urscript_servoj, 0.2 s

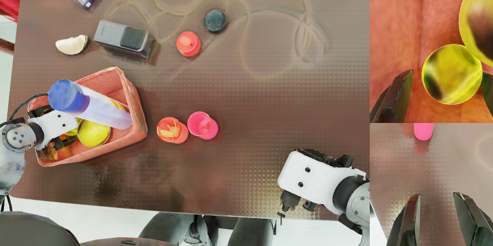R joints 30 -68 -46 -32 36 20 69, 182 -215 142, 34 59 -74, 91 -39 11, 34. L joints -7 81 -3 -23 -8 44 -50, 249 282 40, 36 -5 -93, -86 -40 -31, 65. Camera 164 -193 695, 13 28 -95, 7 -96 -27
servoj([0.5251, -1.1882, -0.8084, -0.5608, 0.6276, 0.3562, 1.2089]) # right
rq_move(151) # right
servoj([-0.1202, 1.4184, -0.0585, -0.4008, -0.1394, 0.7708, -0.8699]) # left
rq_move(51) # left

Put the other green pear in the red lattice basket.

servoj([0.2458, -1.3279, -0.4484, -0.6385, 0.7473, 0.2910, 1.0527]) # right
rq_move(156) # right
servoj([0.0124, 1.4494, 0.1844, -0.4596, -0.2267, 0.8175, -0.9371]) # left
